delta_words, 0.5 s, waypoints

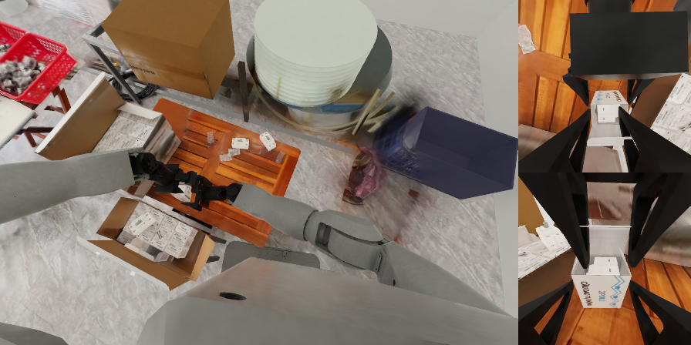R -291 804 220, -98 20 7, 7 0 100, 86. L -292 746 230, 21 98 -3, -7 -1 -100, 41. Base. Head 9 69. Camera 873, 0 93 36, 100 0 0

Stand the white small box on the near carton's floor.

R right 46 up 9 near 6 tipaway 0 open 1 L left 2 up 3 near 1 tipnear 1 open 37 B500500500 E500501
